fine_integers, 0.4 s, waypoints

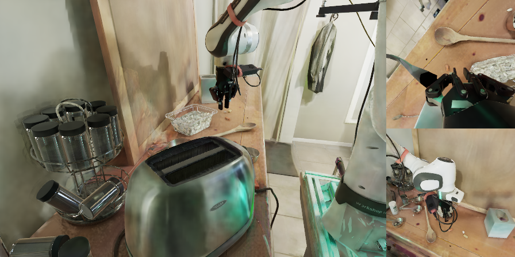R 419 -378 78, 0 -1 -100, 65 76 -1, 29. Camera 262 518 405, 28 -86 -43, -95 -31 -2
41915,-37788,7817,10948,29418,-186,2857

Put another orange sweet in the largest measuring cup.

40975,-41938,6508,10691,29602,-57,2862
